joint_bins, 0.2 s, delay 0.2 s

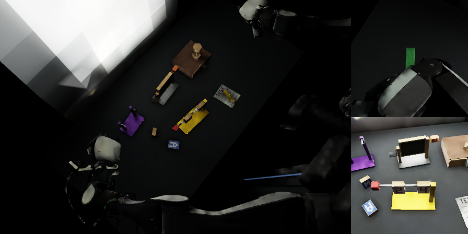R joints 3 -40 46 -61 -66 -13, 412 -369 191, 10 19 -98, 88 -47 0, 53, tips -47 -111 68, -47 -33 74, -30 -74 2, -42 -74 -12, -52 -71 -29. L joints 87 -54 109 30 -68 49, 532 415 118, 32 20 -93, 52 -85 -1, 11, tips 12 -87 75, 12 -49 76, 18 -73 14, 36 -72 6, 55 -70 -2. Camera 239 317 1011, 19 -21 -96, -76 -65 0

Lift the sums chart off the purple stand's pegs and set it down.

128 128 128 128 128 128 160 128 128 128 128 128 128 128 128 128 128 128 128 128 128 128 133 118 140 124 123 127 0 128 128 128 128 128 128 128 128 128 128 128 128 128 128 128
